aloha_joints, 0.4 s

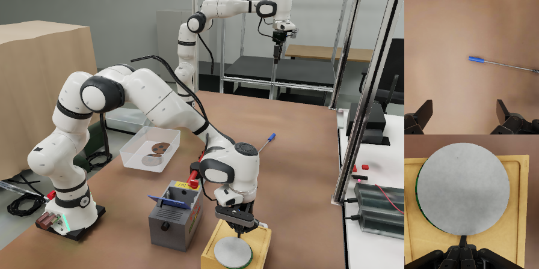R joints 10 29 -3 -108 4 137 97, 631 -441 95, 0 -1 -100, -100 5 0, 0. L joints 9 5 -12 -84 2 90 0, 584 517 483, 1 0 -100, -2 -100 -1, 90. Camera 767 -1175 890, -31 83 -47, 94 35 0
[0.164, 0.092, -0.212, -1.463, 0.036, 1.574, -0.007, 1.00, 0.179, 0.510, -0.051, -1.879, 0.068, 2.394, 1.698, 0.00]

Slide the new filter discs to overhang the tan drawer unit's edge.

[0.164, 0.092, -0.212, -1.463, 0.036, 1.574, -0.007, 1.00, 0.157, 0.505, -0.052, -1.890, 0.075, 2.401, 1.668, 0.00]
